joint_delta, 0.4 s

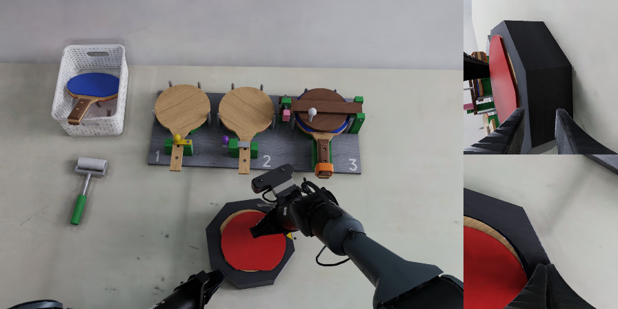R joints 28 101 -52 0 27 -1, 322 -137 63, 30 15 -94, 48 -88 1, 0. L joints -74 112 -21 -30 -56 90, 184 -9 52, 62 -62 -48, -34 34 -88, 27. Camera -2 -50 946, 46 2 -89, 4 -100 0

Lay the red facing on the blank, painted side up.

R516499509509490503500 L506511476486504509499
